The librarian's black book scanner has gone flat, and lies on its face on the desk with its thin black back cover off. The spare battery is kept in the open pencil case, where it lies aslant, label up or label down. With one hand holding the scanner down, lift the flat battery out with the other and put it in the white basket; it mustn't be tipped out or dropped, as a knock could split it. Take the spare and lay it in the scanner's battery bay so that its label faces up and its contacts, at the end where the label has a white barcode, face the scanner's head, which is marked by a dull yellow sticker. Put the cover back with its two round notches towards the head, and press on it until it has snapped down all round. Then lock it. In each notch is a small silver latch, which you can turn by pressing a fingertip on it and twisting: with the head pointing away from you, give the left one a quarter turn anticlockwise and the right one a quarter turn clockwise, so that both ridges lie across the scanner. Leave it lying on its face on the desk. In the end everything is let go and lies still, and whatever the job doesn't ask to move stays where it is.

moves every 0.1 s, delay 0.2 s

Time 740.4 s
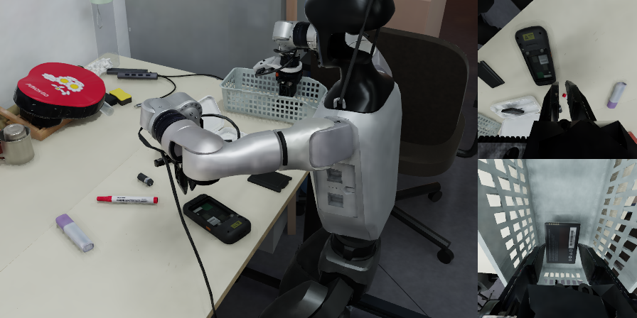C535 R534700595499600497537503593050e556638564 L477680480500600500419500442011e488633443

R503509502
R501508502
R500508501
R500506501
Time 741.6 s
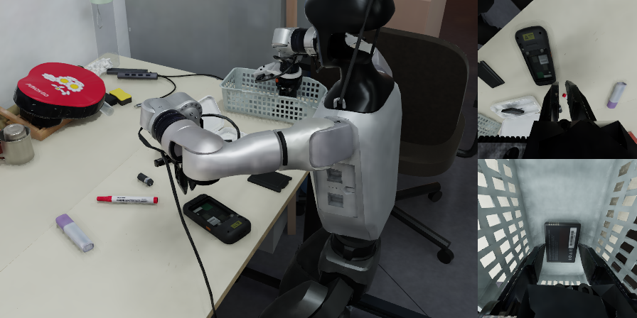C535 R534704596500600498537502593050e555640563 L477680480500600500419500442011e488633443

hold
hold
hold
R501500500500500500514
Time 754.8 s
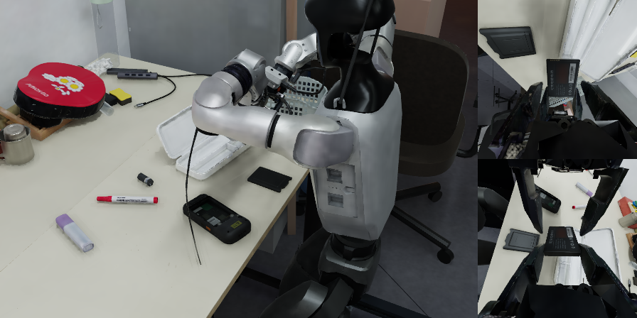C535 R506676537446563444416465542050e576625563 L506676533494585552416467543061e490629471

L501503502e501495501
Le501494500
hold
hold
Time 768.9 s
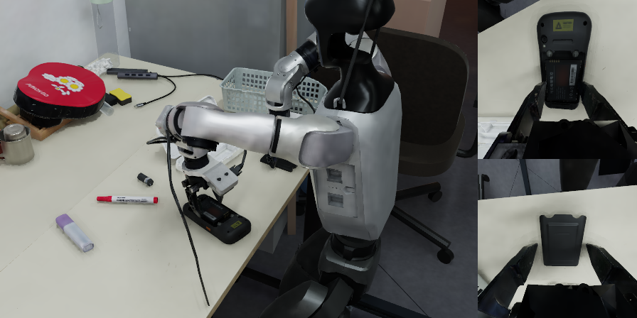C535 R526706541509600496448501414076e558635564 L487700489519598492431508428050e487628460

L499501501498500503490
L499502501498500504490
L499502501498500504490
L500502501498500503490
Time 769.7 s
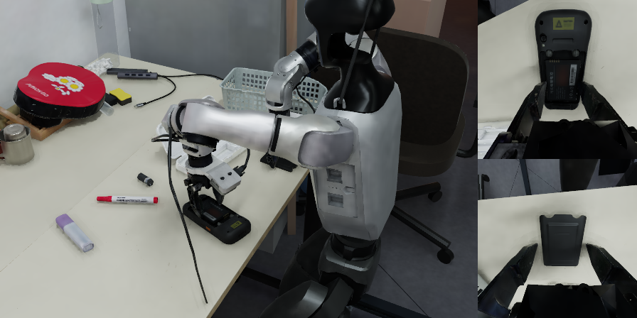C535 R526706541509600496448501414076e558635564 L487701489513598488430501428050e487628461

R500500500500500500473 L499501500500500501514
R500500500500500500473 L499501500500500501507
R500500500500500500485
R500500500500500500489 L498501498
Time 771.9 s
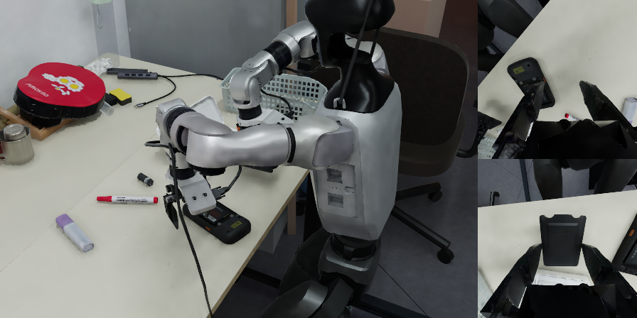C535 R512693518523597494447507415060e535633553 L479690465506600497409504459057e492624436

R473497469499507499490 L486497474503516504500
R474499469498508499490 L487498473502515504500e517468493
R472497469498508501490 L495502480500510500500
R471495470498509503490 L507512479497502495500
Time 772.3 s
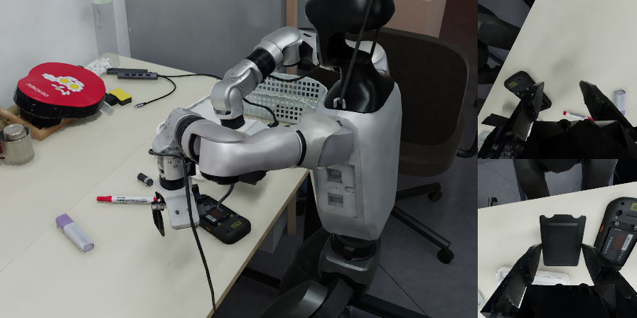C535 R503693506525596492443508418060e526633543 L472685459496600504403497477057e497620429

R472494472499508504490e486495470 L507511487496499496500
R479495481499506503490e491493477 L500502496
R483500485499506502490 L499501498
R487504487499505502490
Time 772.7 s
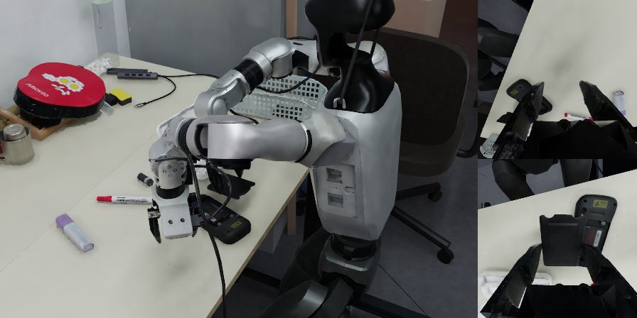C535 R495692495521597489438505422060e521635533 L473688454501600502402501479057e499616428

R487504486499505503490
R488503491499504502490
R489503493499504502490
R490502494500503502490
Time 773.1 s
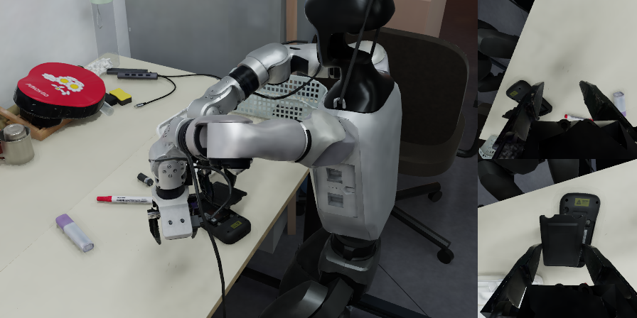C535 R492695491520597488434504425060e519635527 L474688453501600501402501479057e499616429

R492501495500502502490
R492501495500502502490
R492501495
R493501495
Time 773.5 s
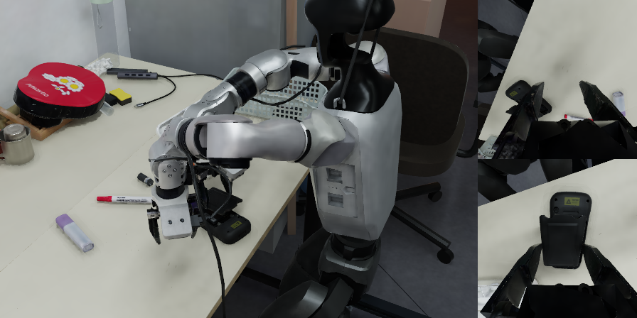C535 R490696488519597487433503426060e519637524 L473688454501600501402501479057e499616429

R494499498
R496498501
R497498501
R498498500
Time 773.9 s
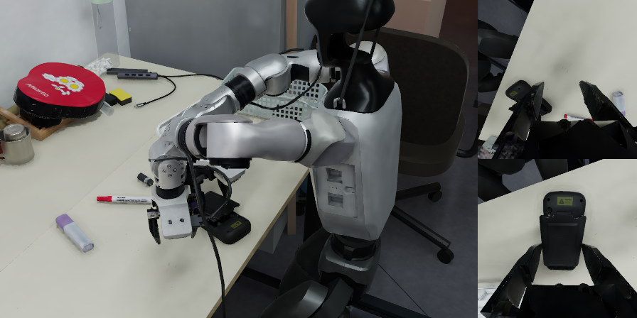C535 R488697487518597486432502427060e519638522 L473688454501600501402501479057e499616429

R498498501
R498498501
R498498500
R498498500
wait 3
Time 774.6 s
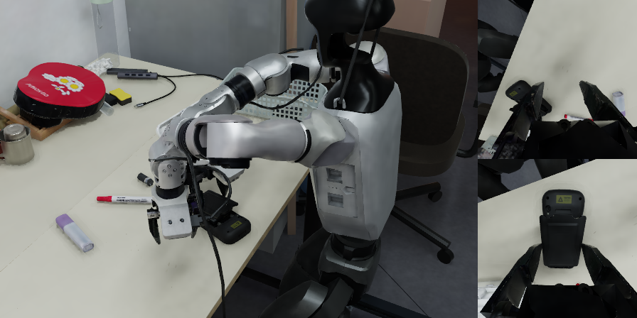C535 R488696487517598486432502427060e519637522 L473688454501600501402501479057e499616429

hold
R501504499499501501490 L501500500500500500460
R501507498499502501490 L501500500500500500460
R502509498 L500500500501500500460
R501510500 L500500500501500499477
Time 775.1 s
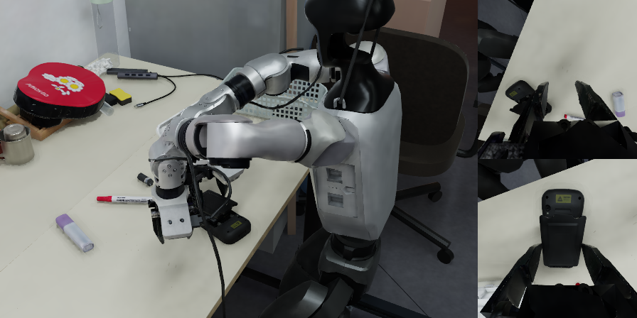C535 R488697486516598485431500428060e519638522 L473688453500600500402500479023e499616429

R502510500 L500499500501501500493
R501509501
R500506501
R501504501
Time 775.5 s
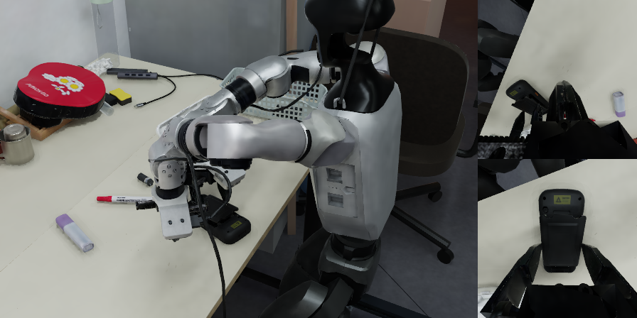C535 R488699486516598485430500428060e519639522 L473688454501600501402501479000e499616429

R500503502
R499504503
R498504505501501500490
R498504505502500501490
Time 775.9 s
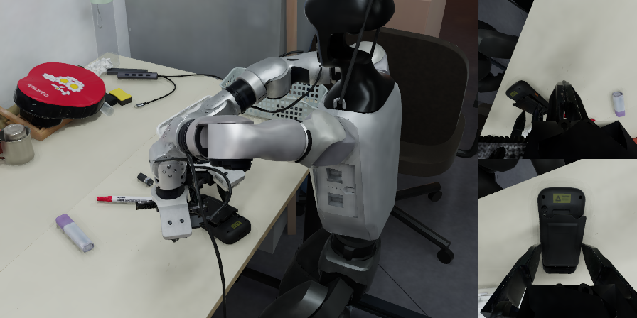C535 R487700486516598485430500428060e519639521 L473688453500600501402501479000e499616428

R499504504504500503490
R500506504506500504490
R501506502506500505490
R501506501506500506490
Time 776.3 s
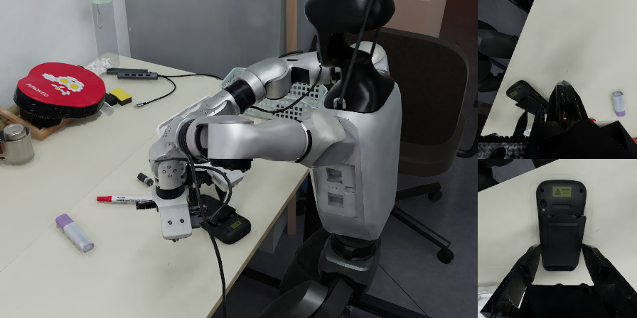C535 R487700487513598487430500428060e519639521 L473688453501600501402501479000e499616428

R501504500504500504490
R501503501502500502490
R501502501
R501502501
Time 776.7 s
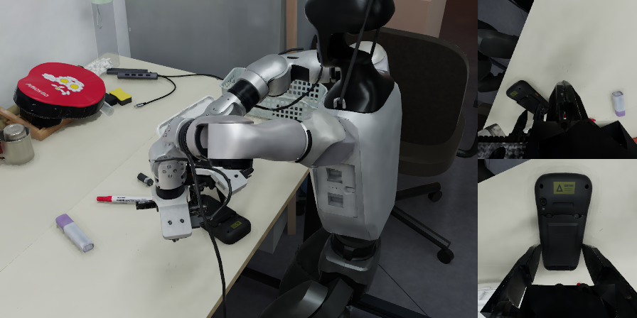C535 R487701487508599493430500428060e519638522 L473688453501600501402501479000e499616428

R500502501
R500502501
R501502501
hold
hold
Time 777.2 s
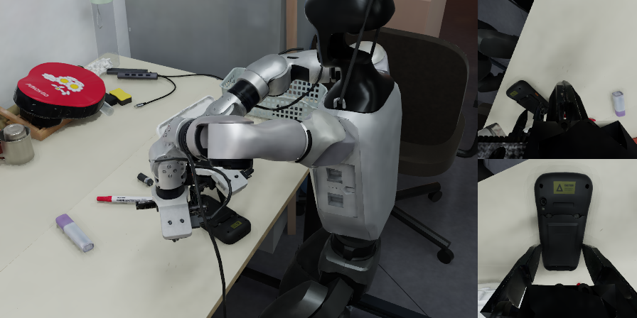C535 R487701488507599493430500428060e519638522 L473688453501600501402501479000e499616428

hold
R500501501501501500517
R500501500500501500517
R500500500500500500511
hold
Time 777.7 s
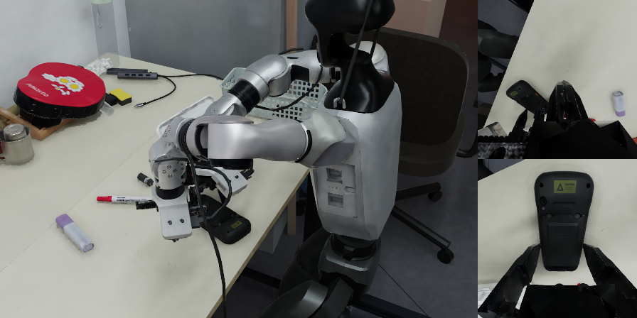C535 R487702488507600494430500429075e519638522 L473688453501600501402501479000e499616428

hold
hold
R500488500
R501476501
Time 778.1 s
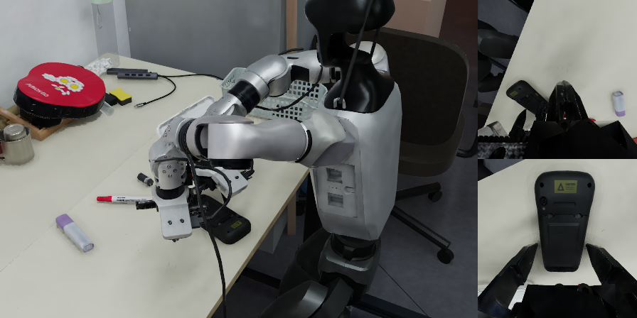C535 R487702488508599493430501428075e519637523 L473688453501600501402501479000e499616428

R509474512498504499500
R517479522496508497500
R522484527496510496500
R524486524495508497500 L505502513499500500500
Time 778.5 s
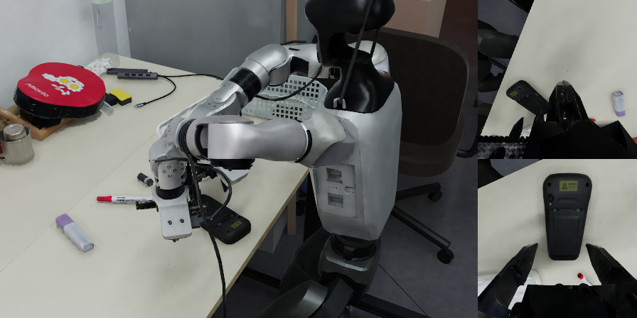C535 R488696492506600493428500430075e519633527 L473688453501600501402501479000e499616429

R524488525495508497500 L511503525498501500500
R524488526495508497500 L518503535
R516493514496505498500 L515502524501499497500
R516494515496505498500 L516502524501499497500
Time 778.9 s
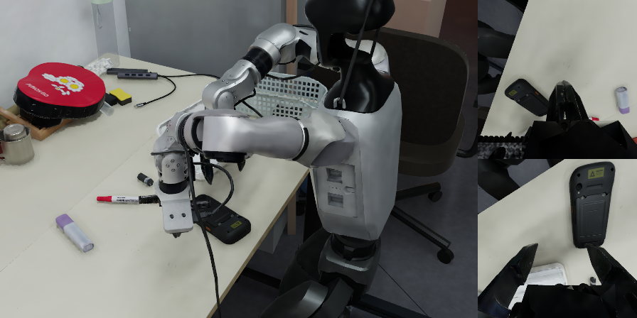C535 R496691506509599489419501441075e526628543 L475689460498600498402498482000e496615433

R517494521496507498500 L517503528
R521493530495510498500 L521503535500500497500
R516496516496505498500e520502518 L515502523500498497500
R516496516496505498500e521503516 L514502524500498497500
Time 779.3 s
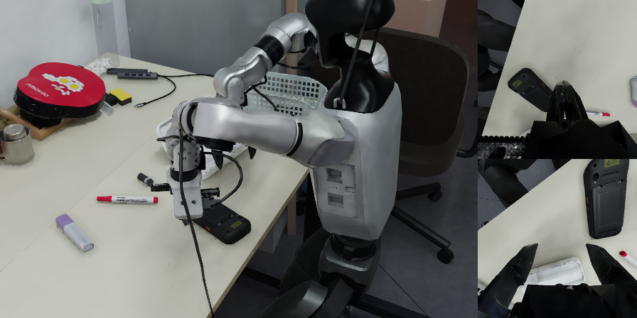C535 R501688516510598484414501450075e533627551 L479690469499600497401498485000e493614440

R516494522497506499500 L515503527500498497500
R518492532497508499500 L520504534500499497500
R513495517497504499500 L514502523501498497500
R514495517497504499500 L513507521501498497500
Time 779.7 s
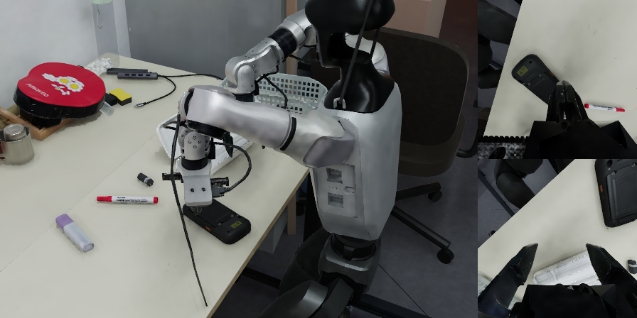C535 R507688523510597480410501457075e541627558 L483691477499600496401498487000e491614448

R516494522496506498500 L513513522
R521493531496508498500 L516518528500499498500
R514495517496504498500 L510511519500498498500
R506497505497501499500 L506507511501497498500e497510506
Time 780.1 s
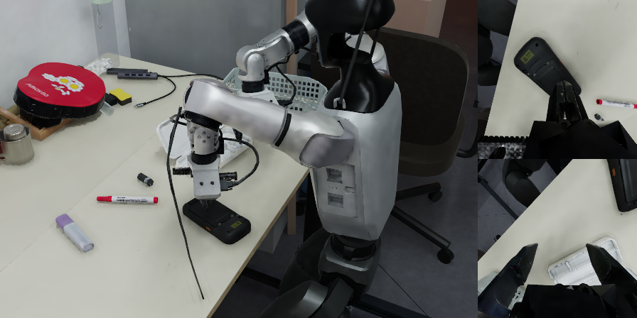C535 R513686534510597476406502465075e551625562 L487696486499600494401499489000e490617457

R501499498 L503506503501497498500e497509498
L504506502501498498500
L502505502
L504506500500498498500
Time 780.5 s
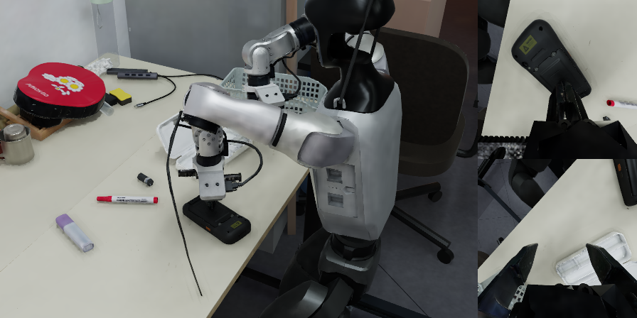C535 R515685536511596475406502466075e554625563 L488699488501600495401500488000e489620460

L506506497499498497500
L507507495498498497500
L508509493497498496500
L508508493497498496500
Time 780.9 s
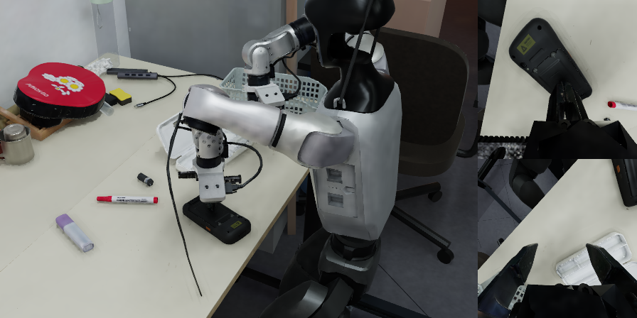C535 R515685535511596474406502466075e555625563 L488699488500600495401500488000e489621460

L508508493498498496500
L504503497499498498500
L502498502501499499500
L507492500501500499500
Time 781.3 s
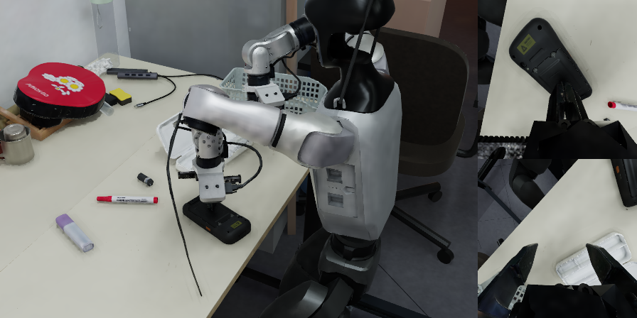C535 R515685535511596474406502466075e555625563 L488699488501600494401500488000e489620460

L512486498502501499500
L518488496503503499500
L522495495502503497500
L521499495502503497500
L518499497502502498500
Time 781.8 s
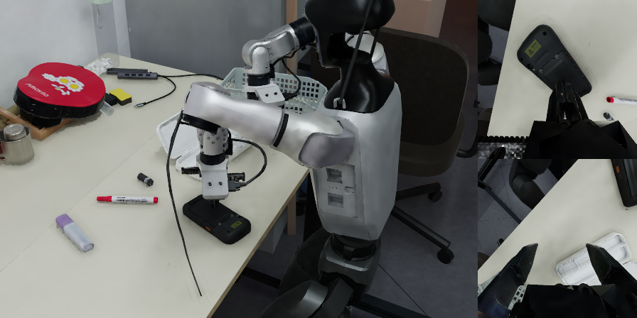C535 R515685535511596474406502466075e555625563 L491696486499600497400499492000e489618457

L516498497502502498500
L512498499
L510500499
L510502499501500498500
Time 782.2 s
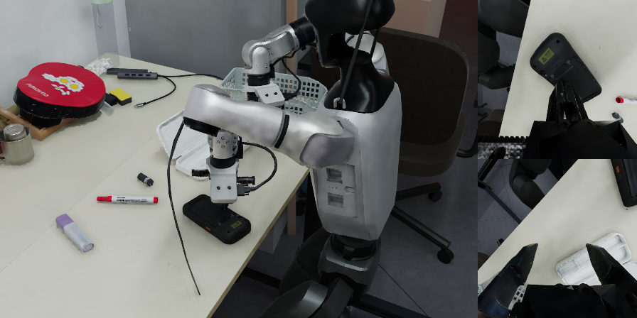C535 R515685535511596474406502466075e555625563 L495696485499600499400499496000e489618455

L511503498
L512504497501500497500
L509502498
L506501498
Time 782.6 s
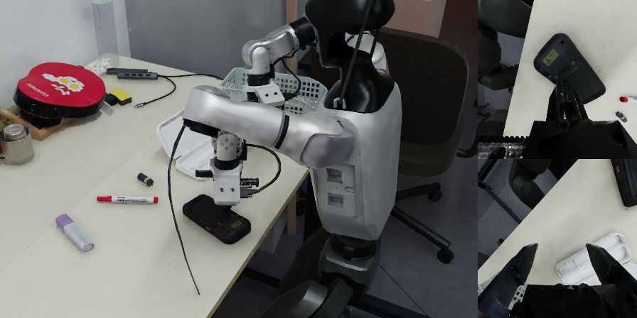C535 R515685535511596474406502466075e555625563 L497697485499600500400499498000e489618455

L504500499
L504500499
L505500499
L505500499
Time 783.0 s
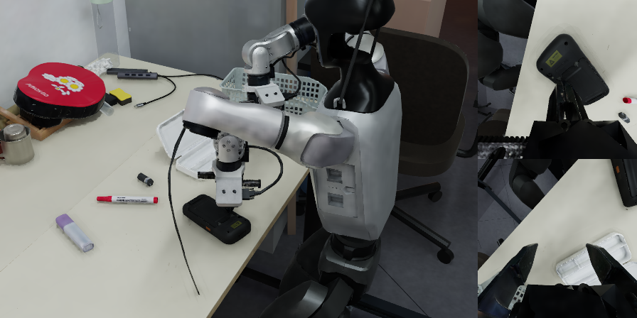C535 R515685535511596474406502466075e555625563 L498697485499600501400499498000e489619454

L504500499
L503500499
L502500499
hold
hold
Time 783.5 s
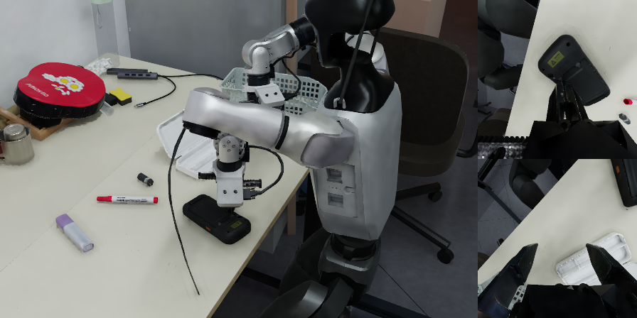C535 R515685535511596474406502466075e555625563 L499697485501600500400501497000e489619454

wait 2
L500502500
L500504501
L500505501
L499506501
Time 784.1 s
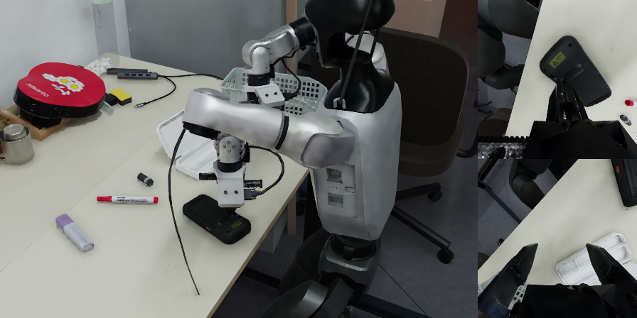C535 R515685535511596474406502466075e555625563 L499698484502600500400502497000e489619454

L497504501
L497502500
L499503497
L501505494498500500500
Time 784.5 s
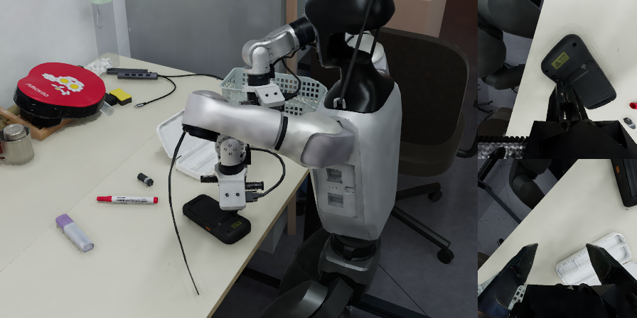C535 R515685535511596474406502466075e555625563 L500699485502600501400502496000e488620455

L500505494
L500504494
L501504494497482500500
L501504495497463500500
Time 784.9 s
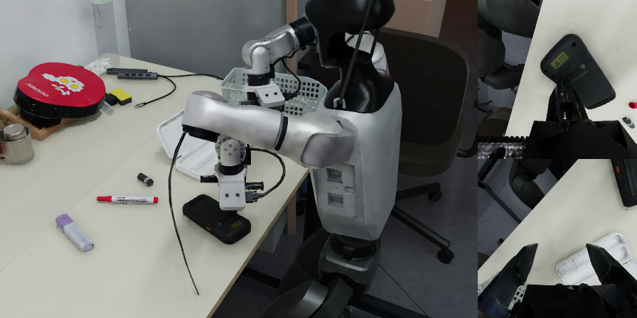C535 R515685535511596474406502466075e555625563 L500699485502600501400502496000e488621454

L500504495497448500500
L501504494497445500500
L501504494497445500500
L501504494497445500500e499514482
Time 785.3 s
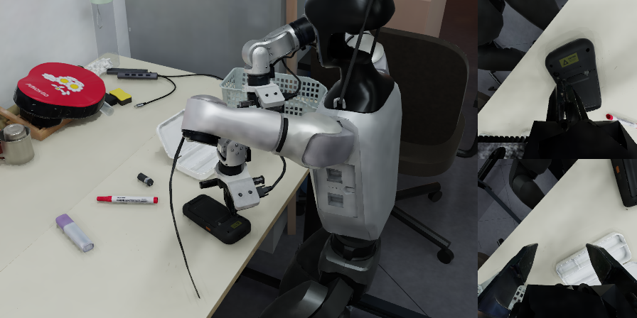C535 R515685535511596474406502466075e555625563 L499699486501600502415502448000e488622451

L501504494496445499500e499516483
L501504494496446499500
L502504494497446500500
L502504494497445500500
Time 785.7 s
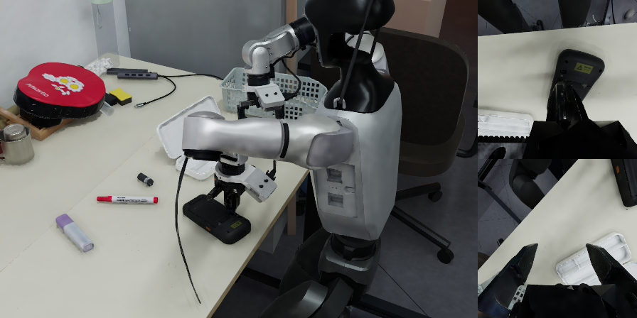C535 R515685535511596474406502466075e555625563 L498699486500600501465501406000e488626446

L502504494497445500500
L502504493497445499500
L503504493497464499500
L504504493497483498500
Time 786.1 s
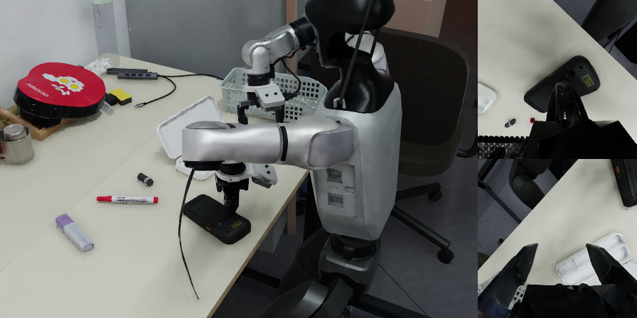C535 R515685535511596474406502466075e555625563 L497699486499600501522501402000e487629445

L502498496498496499500
L502492499
L496491494
L490491494e504495483
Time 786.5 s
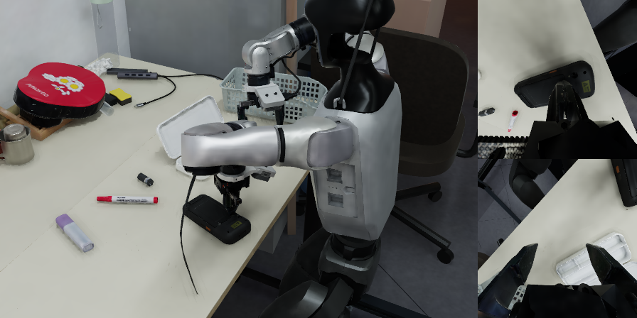C535 R515685535511596474406502466075e555625563 L497699484500600498544498410000e487631445

L488494492
L490496494502503502500
L492496498502503502500
L493499498
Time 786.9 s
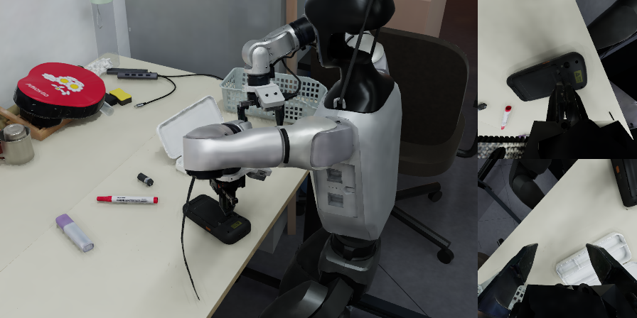C535 R515685535511596474406502466075e555625563 L494697481501600499545498411000e488630441

L494501498
L492503496
L493503496
L494503496
